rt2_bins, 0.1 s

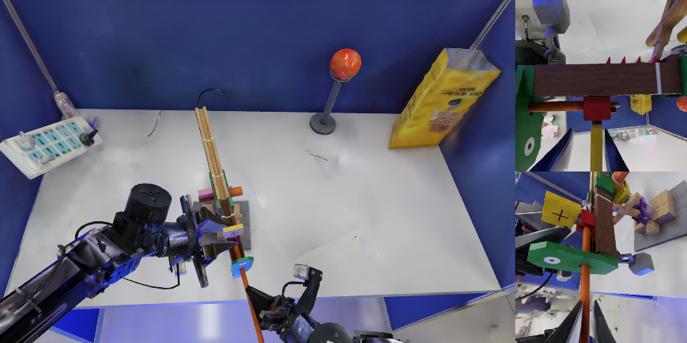R 154 -45 208, 67 68 -31, 13 -51 -85, 8. L 249 -5 236, 21 -84 -50, 97 22 4, 24. Camera -2 9 853, 54 -10 -84, -6 -99 8

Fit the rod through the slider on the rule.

0 128 128 128 106 123 128 255 128 128 128 128 128 128 184
